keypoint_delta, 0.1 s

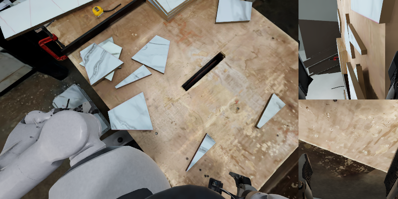R 327 604 -206, 9 100 -4, 30 1 95, 95. L -263 688 117, 96 19 23, -18 98 -4, 98. Camera 755, 0 97 24, 100 0 0

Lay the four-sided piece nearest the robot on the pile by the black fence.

R500500500501501504498500495 L500500500501496500498504500
